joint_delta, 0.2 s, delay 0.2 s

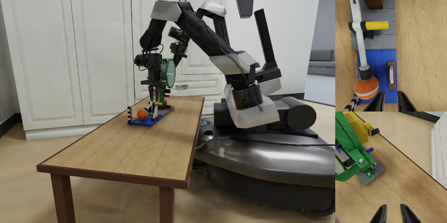R joints 26 85 -58 23 -11 -24, 315 -219 544, 36 12 -93, 68 -72 17, 19. L joints -34 123 -88 39 10 65, 337 135 413, 0 0 -100, -99 11 0, 17. Camera 76 1048 600, 21 -95 -25, -98 -21 0

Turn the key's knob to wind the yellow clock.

R387539339659668556505 L500500500500500500502
